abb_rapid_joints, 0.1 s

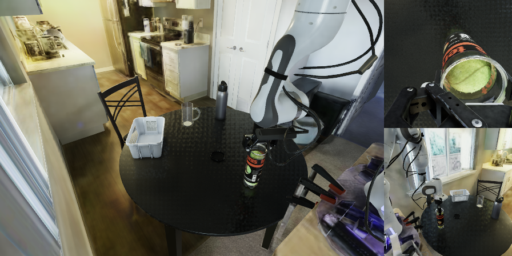R joints 12 32 -2 -146 27 178 15, 411 30 196, 0 0 -100, 51 86 0, 73. Camera 64 635 752, 67 -50 -55, -60 -80 -1
MoveAbsJ [12.4,32.3,-2.4,-146.1,27.5,177.9,15.1], vmax, fine, tool0;
g_MoveTo 73.4;

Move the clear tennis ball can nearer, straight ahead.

MoveAbsJ [11.2,31.9,-1.4,-147.4,27.5,179.3,14.2], vmax, fine, tool0;
g_MoveTo 33.5;
